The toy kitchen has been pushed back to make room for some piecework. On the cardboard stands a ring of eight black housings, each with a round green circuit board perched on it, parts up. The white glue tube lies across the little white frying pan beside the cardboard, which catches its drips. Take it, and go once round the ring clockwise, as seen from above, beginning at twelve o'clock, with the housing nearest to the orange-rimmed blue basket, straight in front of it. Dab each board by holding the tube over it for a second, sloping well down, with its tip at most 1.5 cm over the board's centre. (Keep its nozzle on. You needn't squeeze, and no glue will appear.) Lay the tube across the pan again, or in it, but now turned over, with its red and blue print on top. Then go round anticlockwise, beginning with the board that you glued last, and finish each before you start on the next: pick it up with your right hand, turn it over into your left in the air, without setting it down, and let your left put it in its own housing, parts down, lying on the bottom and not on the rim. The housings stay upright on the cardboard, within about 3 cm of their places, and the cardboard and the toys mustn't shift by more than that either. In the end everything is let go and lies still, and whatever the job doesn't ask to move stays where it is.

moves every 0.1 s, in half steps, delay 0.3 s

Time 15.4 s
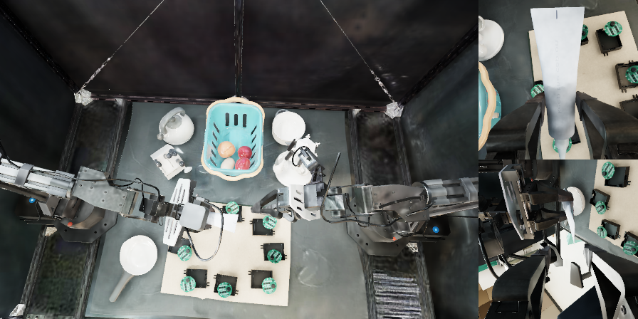C570 R512657278418557503557582497033 L487684276567574496482511402029

L521468503491492490490
L517472501495496491490
L513474499498498490490
L513472499500498491490
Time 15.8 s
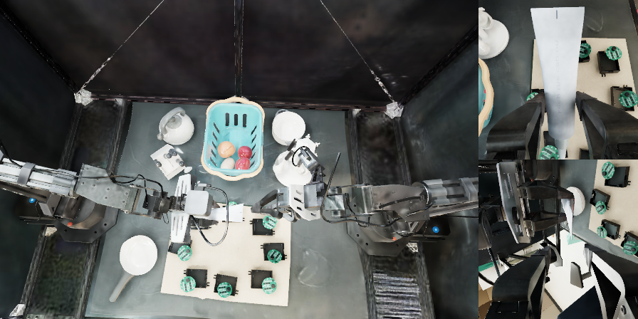C570 R512657278418557503557582497033 L490681277571571497495500400029

L513474499499500493490
L512474499499500493490
L509482500
L505486498
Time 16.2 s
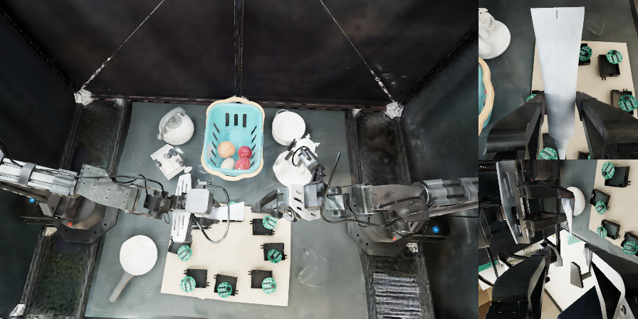C570 R512657278418557503557582497033 L491680278572570497497500400029

L503490499
L502494501
hold
hold
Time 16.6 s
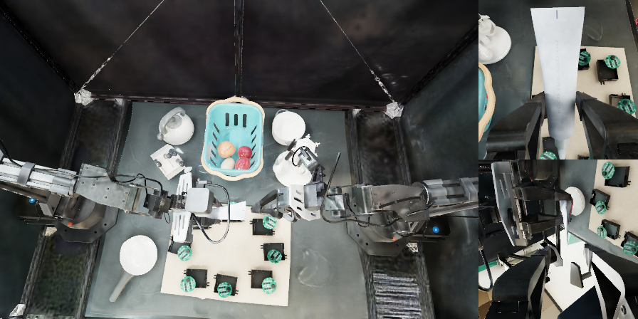C570 R512657278418557503557582497033 L492678277573568497496499400029

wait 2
R493506501
R486510502
R474526504499500502500
R470530504
R476526505499500502500
R479522502
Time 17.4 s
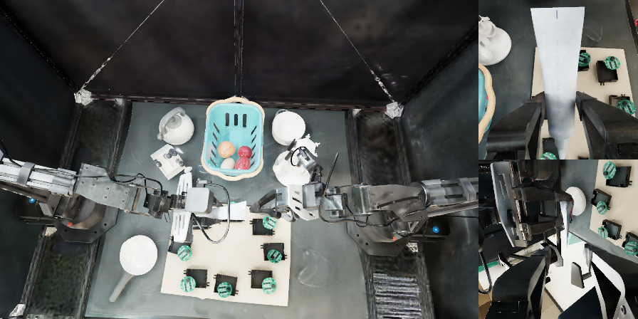C570 R510658278418557503557582496033 L492678277573568497496499400029

R480520500
R482520501
R488512501
R488512501
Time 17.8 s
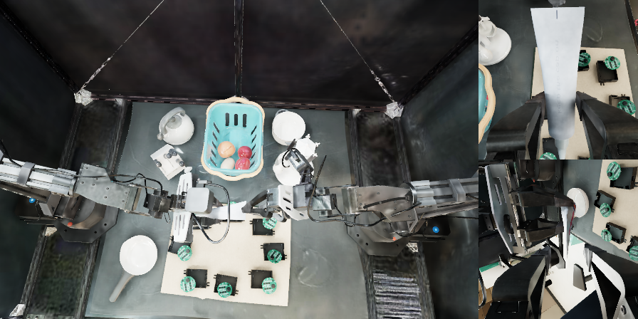C570 R506661278417556502555583496033 L492678277573568497496499400029

R486512502
R484514502
R487510501
R488506501
